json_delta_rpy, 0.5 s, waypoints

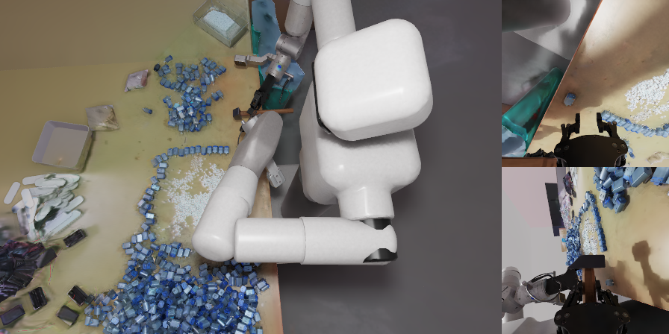R 197 -245 98, 58 78 -24, -14 -19 -97, 24. L 224 -121 64, 13 -19 -97, 86 52 1, 32. Camera 239 270 1080, -2 -31 -95, -100 8 0

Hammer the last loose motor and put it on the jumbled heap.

{"right": {"position": {"x": 0.2, "y": -0.2, "z": -0.1}, "grip": 0.12}, "left": {"position": {"x": -35.5, "y": 5.2, "z": -5.6}, "rotation": {"roll": -6.8, "pitch": -3.8, "yaw": -21.4}, "grip": 0.52}}
